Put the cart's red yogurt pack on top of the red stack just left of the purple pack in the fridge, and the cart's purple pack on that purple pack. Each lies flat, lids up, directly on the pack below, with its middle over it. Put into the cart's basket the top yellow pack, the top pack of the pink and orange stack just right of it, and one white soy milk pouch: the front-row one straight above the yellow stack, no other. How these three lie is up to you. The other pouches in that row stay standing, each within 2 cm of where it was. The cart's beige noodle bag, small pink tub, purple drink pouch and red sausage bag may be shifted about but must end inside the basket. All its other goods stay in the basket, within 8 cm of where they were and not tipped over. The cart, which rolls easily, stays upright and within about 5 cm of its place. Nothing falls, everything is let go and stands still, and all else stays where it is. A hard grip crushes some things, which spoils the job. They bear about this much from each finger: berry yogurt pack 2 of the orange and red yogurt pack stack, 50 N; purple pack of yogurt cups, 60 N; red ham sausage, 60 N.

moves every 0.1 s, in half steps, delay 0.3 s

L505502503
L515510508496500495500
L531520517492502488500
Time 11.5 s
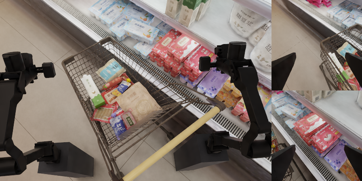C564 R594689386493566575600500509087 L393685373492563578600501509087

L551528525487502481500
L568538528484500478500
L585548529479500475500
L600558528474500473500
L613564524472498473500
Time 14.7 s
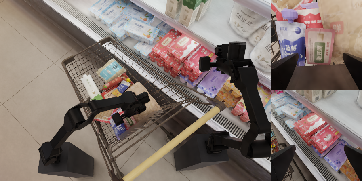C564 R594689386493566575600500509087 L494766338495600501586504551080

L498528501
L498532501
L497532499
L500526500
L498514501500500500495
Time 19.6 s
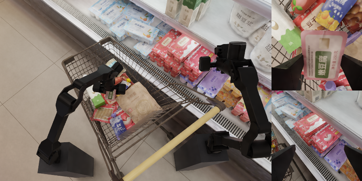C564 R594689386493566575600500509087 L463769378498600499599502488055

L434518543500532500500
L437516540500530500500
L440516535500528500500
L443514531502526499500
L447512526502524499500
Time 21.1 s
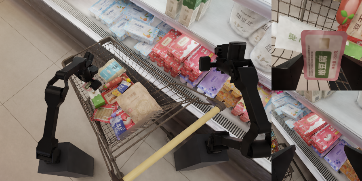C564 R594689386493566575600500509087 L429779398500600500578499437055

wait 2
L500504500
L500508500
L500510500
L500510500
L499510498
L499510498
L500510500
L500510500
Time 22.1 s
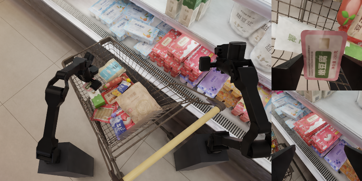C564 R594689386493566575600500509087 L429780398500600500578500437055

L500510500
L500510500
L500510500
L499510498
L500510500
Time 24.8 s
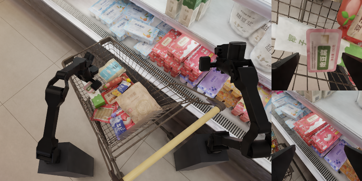C564 R594689386493566575600500509087 L429778398500600500578500437078

hold
hold
hold
hold
L509498497502498499500
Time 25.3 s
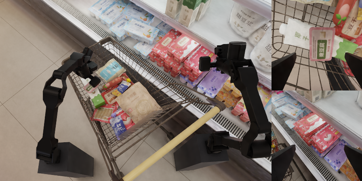C564 R594689386493566575600500509087 L430769399500600500578500437086

L533492491501494496500
L565486481499488492500
L595478469498484488500
L614474456496480487500
L624470442493476485500
L626468435493474485500
L620468429491476486500
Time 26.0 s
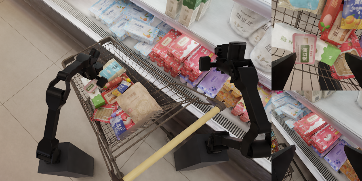C564 R594689386493566575600500509087 L444766394506600500583495444086

L606470427490478489500
L589474433489482491500
L566480445491486492500
L539486466494490496500
L515494487
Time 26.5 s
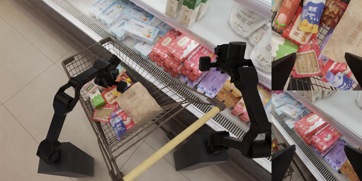C564 R594689386493566575600500509087 L473759378516599495591483463086

hold
hold
hold
hold
hold
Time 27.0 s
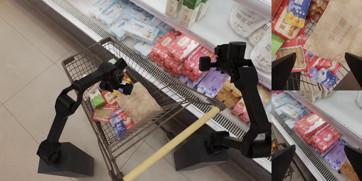C564 R594689386493566575600500509087 L480757372519598493593480469086

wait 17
L500504494498498501500
L501508479492490503500
L504518454485482507500
L506526435480474511500
L505530420475468514500
L500532411474462517500
L495532407473460521500
L491528408476462523500
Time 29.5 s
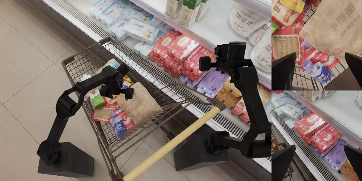C564 R594689386493566575600500509087 L480761362514598485597483484086

L491522416478464524500
L489518428482470523500
L488514445487476517500
L491508467493486511500
L498502488499494504500
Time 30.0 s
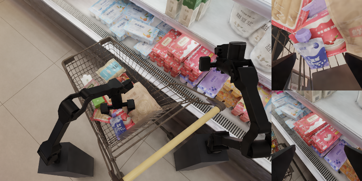C564 R594689386493566575600500509087 L479767340504595469598502518086

hold
hold
hold
hold
hold
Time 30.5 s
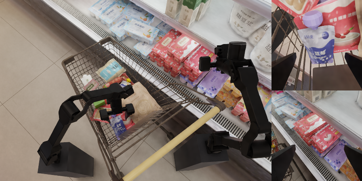C564 R594689386493566575600500509087 L478768334500594465596510526086

L500504500
L500506500
L499510496
L499510496
L499510496
L499510496
L499510496
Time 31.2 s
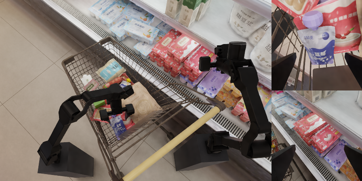C564 R594689386493566575600500509087 L478769334500594465596510526086

L501510496
L501510496
L499510496
L499508496
L499510496
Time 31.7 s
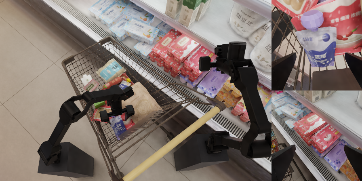C564 R594689386493566575600500509087 L478772333500594465596509526086

L501510496
L501510496
L501510496500498500500
L499510496
L499510498
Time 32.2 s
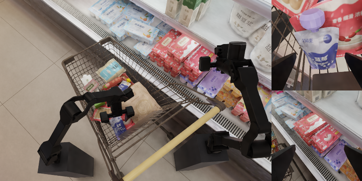C564 R594689386493566575600500509087 L478774332500594466596510526086

L499508498
L501508496
L501508496
L501510497
L499510498
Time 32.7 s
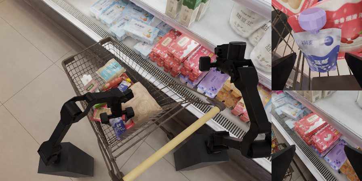C564 R594689386493566575600500509087 L478776332500594466596510527086

L499510498
L499510496
L499510496
L501510496
L501510497
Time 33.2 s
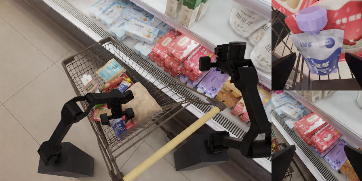C564 R594689386493566575600500509087 L478778331500594466596510527086

L501510496
L499510496
L499510496
L500500500
L500500500
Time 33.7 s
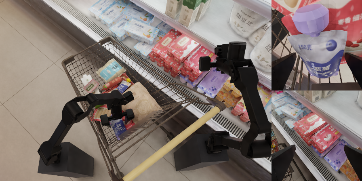C564 R594689386493566575600500509087 L478780330501594466596509527086

hold
hold
L500502500
L500500500
L499498498500500500495
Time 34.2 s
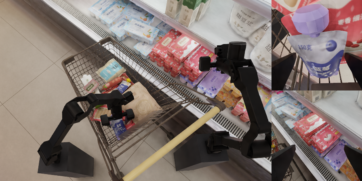C564 R594689386493566575600500509087 L478780330500594465596510527086

L500498500501500497495
L499500498500500500490
L499500498500500500490
L500500500500500500490
L500500500500500500490
L500500500500500500490
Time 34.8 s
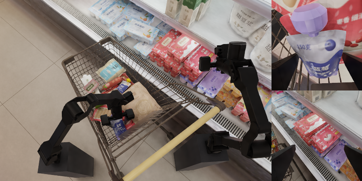C564 R594689386493566575600500509087 L478780330501594466596509527071

L501500502500500500490
L501500502500500500495
L500500500500500500490
L500500500500500500490
L500500500500500500495
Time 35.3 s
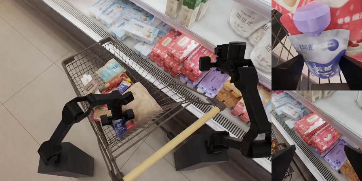C564 R594689386493566575600500509087 L478780330501594466596509527053

L500500500500500500490
L500500500500500500495
L500500500500500500495
L500500500500500500495
L500500500500500500505
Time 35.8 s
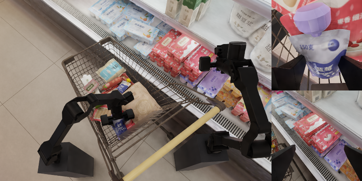C564 R594689386493566575600500509087 L478780330501594466596509527048

L499460509
L499416517
L499394521
L499396521
L498440513
L499478504
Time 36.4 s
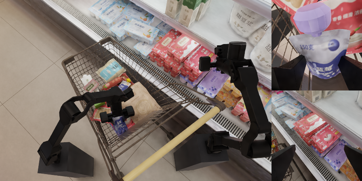C564 R594689386493566575600500509087 L478770333501594466596510528047

hold
hold
hold
hold
L499508515501492497500
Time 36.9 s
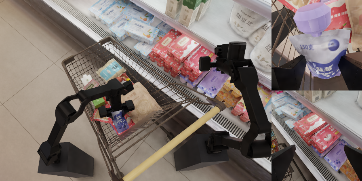C564 R594689386493566575600500509087 L478759335501594466596509528047

L494524559504472494500
L481542614508446491500
L465556661510426486500
L441562684511414484500
L418562685511412484500
L403554667511420484500
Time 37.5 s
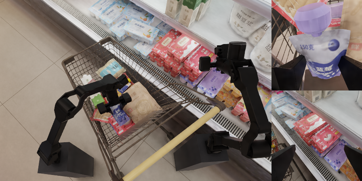C564 R594689386493566575600500509087 L475765350512595471586504551047

L409540631510436486500
L436526580505460490500
L477510533503484495500
L498500507
L504500499
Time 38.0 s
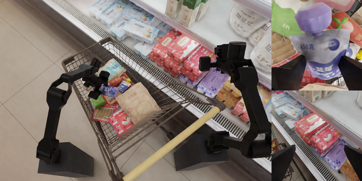C564 R594689386493566575600500509087 L454779388535594496536490593047

hold
hold
hold
hold
L501502502
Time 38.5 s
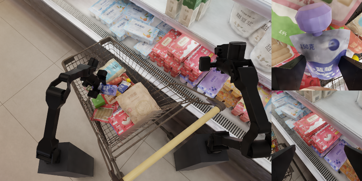C564 R594689386493566575600500509087 L453780390537593498533489594047

L501506502
L500508500
L500510500
L500512500
L500512500
L500512500
L499514498
L500512500
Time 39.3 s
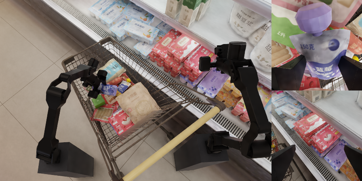C564 R594689386493566575600500509087 L453782391537593498533489594047

L499514498
L500512500
L497514499
L500500500
L500500500
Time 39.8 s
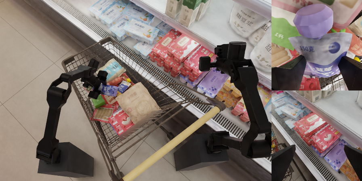C564 R594689386493566575600500509087 L453783391537593498533488594047

hold
hold
L498502501500500500522
L498502501500500500522
L500502500500500500513
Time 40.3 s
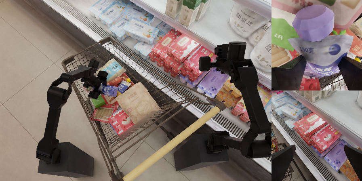C564 R594689386493566575600500509087 L453784391537593498533489594047

hold
hold
hold
hold
L499470498
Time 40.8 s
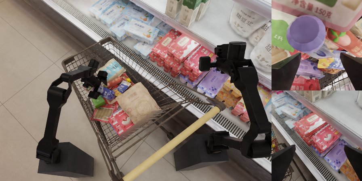C564 R594689386493566575600500509087 L453784391537593498533489594069

L499434498
L500416500502500499517
L500418500502500499517
L500452500500500500507
L500482500
hold
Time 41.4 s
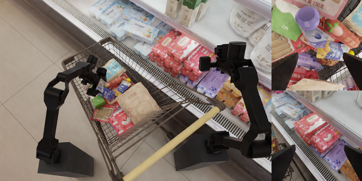C564 R594689386493566575600500509087 L453772391537593499533488594083

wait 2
L504502501502502499500
L516504497508508497500
L527506493516516497500
L540508487523522494500
L552504485529528492500
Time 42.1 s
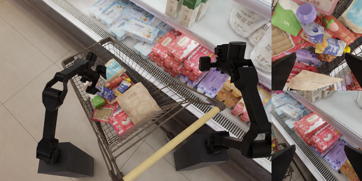C564 R594689386493566575600500509087 L454768391537593499533488593086

L558504479534532493500
L562500471535534493500
L562498465539536491500
L561494461539536489500
L555492457537536490500
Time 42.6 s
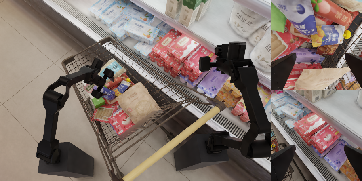C564 R594689386493566575600500509087 L465770387543589511552466578086

L549488457535532491500
L541486457533528491500
L532486462527524493500
L523490469520518496500
L513494481512510498500
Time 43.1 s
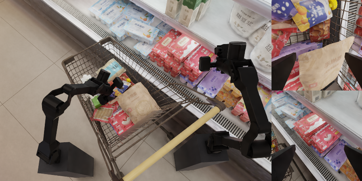C564 R594689386493566575600500509087 L479768377556580523567440545086

L506496492506504498500
hold
hold
hold
hold
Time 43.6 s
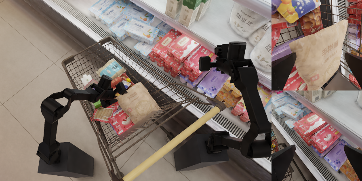C564 R594689386493566575600500509087 L483766372561575526569434530086

L503510497
L508522491
L509528489
L509528489
L508524491
L511524496
L515526499
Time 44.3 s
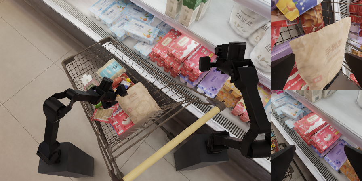C564 R594689386493566575600500509087 L484770370561575526569433529086

L517526501
L517524501
L519520506
L522518510
L523518511
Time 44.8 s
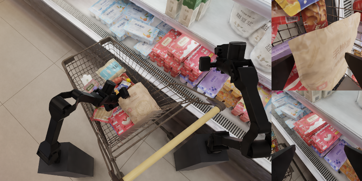C564 R594689386493566575600500509087 L487776369561575526569433529086

L519514506
L520506508
L525500511
L529500511
L519502506
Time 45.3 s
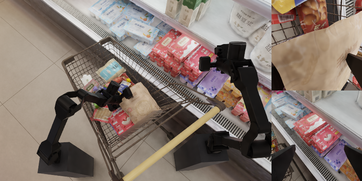C564 R594689386493566575600500509087 L492780371561575526569433529086

L517496507500500500464
L520488508500500500464
L520476508500498500460
L516470503498498501460
L506486498497500503465
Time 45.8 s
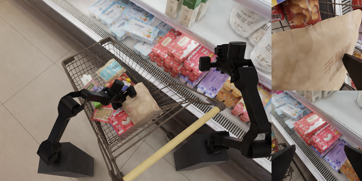C564 R594689386493566575600500509087 L498778374562573527568432528062

L499502496497502503476
L492476494497500503486
L489438497499500503486
L487418498498502501486
L489408504
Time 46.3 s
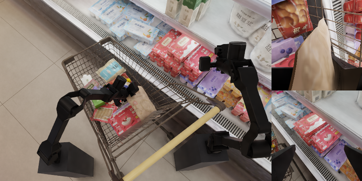C564 R594689386493566575600500509087 L501772376562573529567432529015

L489406506
L491404505
L497438503
L501476502
L503496501
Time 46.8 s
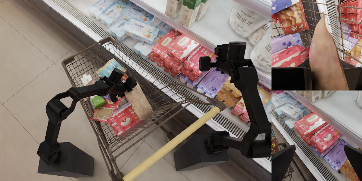C564 R594689386493566575600500509087 L497754376560576526569435530014

hold
L501496502
L501496502
hold
L496498512500494500490
L480498540499478503490
L455498580496458506490
L426500613492436507490
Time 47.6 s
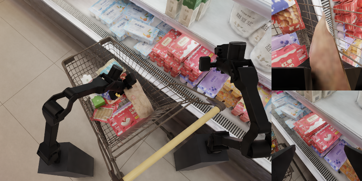C564 R594689386493566575600500509087 L497749376561575526569434530014

L400498632493422504490
L379494639494414502490
L364492636498410501490
L355488622500412500490
L357486602504418499490
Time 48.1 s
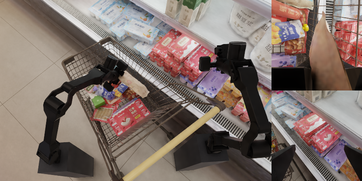C564 R594689386493566575600500509087 L481748400539579547550439561014

L373480582508430497490
L399484557506446498490
L437494531504466501490
L474498511503486501490
hold
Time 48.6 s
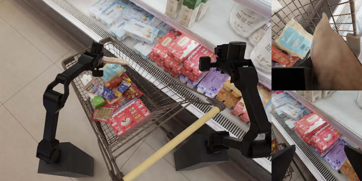C564 R594689386493566575600500509087 L447746426499578563500437578014

hold
hold
hold
hold
L499512498
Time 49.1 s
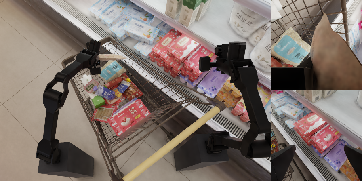C564 R594689386493566575600500509087 L442746429492577564492436576014

L501524497
L501530496
L501530496
L499530496
L499530496498500501490
L499530496
L499520496
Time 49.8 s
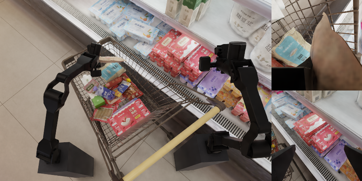C564 R594689386493566575600500509087 L442751428492577564492436576014

L501514489500500500525
L503516482500500500525
L503518478500500500522
L502524474
L501520477
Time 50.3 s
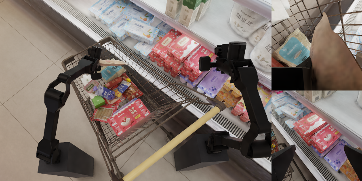C564 R594689386493566575600500509087 L442756426492577563493436577026

L501522477
L501522477
L501520479498500501519
L503524478498500501519
L501526479498500501507
